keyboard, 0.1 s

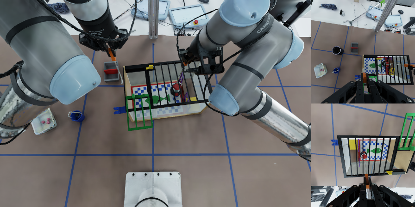R 137 484 369, -13 95 30, -99 -10 -13, 12. L -138 381 321, -3 99 15, 99 1 14, 12. Camera 796, 1 94 35, 100 -1 0

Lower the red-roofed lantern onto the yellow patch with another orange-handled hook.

R> x12 L> a12 f7 s10 x12
